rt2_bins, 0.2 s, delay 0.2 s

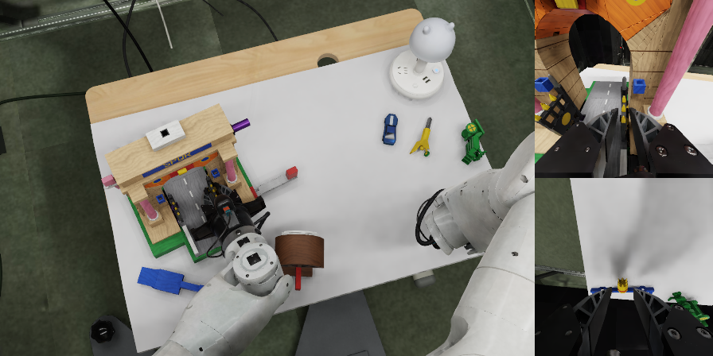R 267 -529 65, 10 -47 -88, 98 20 1, 33. L 457 -27 86, 85 16 -49, 19 -98 1, 17. Camera 83 -37 1230, 31 -8 -95, -26 -96 0

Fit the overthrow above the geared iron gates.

0 128 126 124 128 128 128 152 128 128 128 128 128 128 198
